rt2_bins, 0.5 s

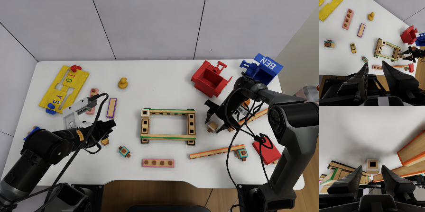R 278 -189 27, -35 36 -86, -71 -70 0, 55. L 194 208 242, 40 -23 -89, 32 -87 37, 38. Camera 12 8 854, 40 3 -92, 0 -100 -4

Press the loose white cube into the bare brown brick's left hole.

0 128 128 127 128 127 128 224 128 128 128 128 128 128 158
